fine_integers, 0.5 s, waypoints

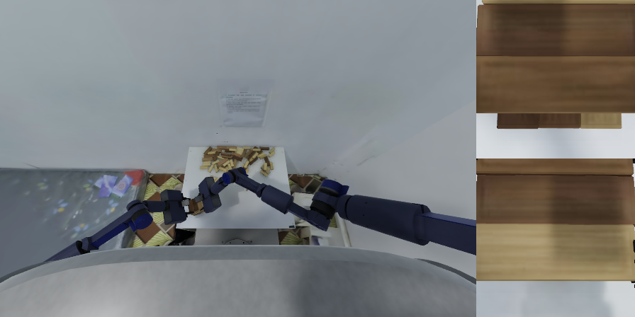R 266 189 110, -18 54 -82, 94 33 1, 65. L 248 245 110, 16 -46 -87, -94 -34 0, 65. Base. Head 0 63. Camera 94 -1 964, 45 -1 -89, -1 -100 1
26589,18913,10974,-15055,-21334,-4795,6496,24795,24468,10983,22840,-16033,5896,6517,0,0,0,-4,10982

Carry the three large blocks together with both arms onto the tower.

26396,19900,9628,-15032,-21347,-4799,5383,24595,25355,9632,22823,-16011,5921,5403,-1,9,5,-5,10981
